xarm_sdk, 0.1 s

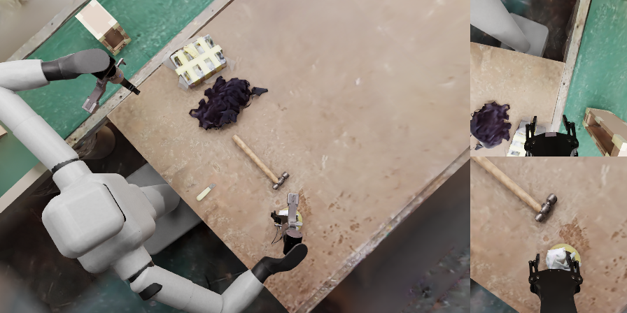R 468 -394 71, 19 21 -96, 73 -68 0, 71. L 271 397 197, 0 0 -100, -33 94 0, 69. Camera 399 -128 1449, 4 4 -100, 80 -60 0
right.set_servo_cartesian([468.1, -393.9, 71.4, -179.9, -16.6, 46.8])
right.set_gripper_position(850)
left.set_servo_cartesian([271.3, 397.0, 196.6, 180.0, -0.1, -160.5])
left.set_gripper_position(835)

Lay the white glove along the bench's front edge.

right.set_servo_cartesian([475.3, -404.4, 76.3, -179.6, -11.6, 43.3])
left.set_servo_cartesian([271.3, 397.1, 196.5, 180.0, -0.1, -160.4])
left.set_gripper_position(844)
